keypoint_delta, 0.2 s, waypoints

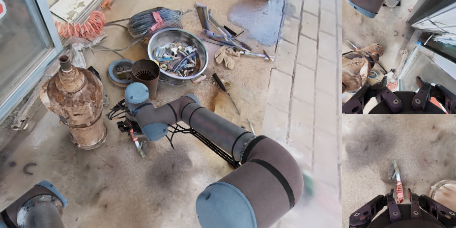R -6 931 402, 0 100 -1, -97 0 -23, 45. L -447 585 349, -2 88 47, -100 -1 -1, 88. Camera 999, 15 87 47, 99 -17 0

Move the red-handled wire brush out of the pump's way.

R499501500504500502496500499
